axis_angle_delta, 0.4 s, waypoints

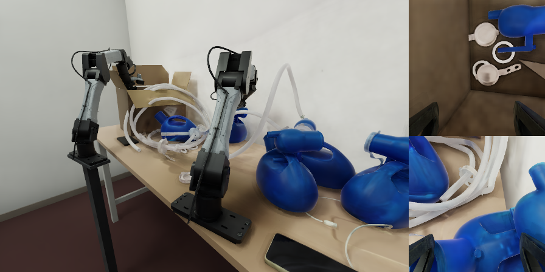R 518 -78 175, 26 73 -64, 96 -25 11, 82. L 407 551 228, 32 16 -94, -26 -93 -25, 71. Camera -312 -514 333, 78 54 -30, 57 -82 0

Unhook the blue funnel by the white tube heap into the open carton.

right position: 1.9 -1.6 1.6; rotation: -0.17 -0.85 -0.50 6.2; gripper: 8.2
left position: 0.5 -0.6 0.4; rotation: -0.61 -0.74 -0.29 3.2; gripper: 7.2
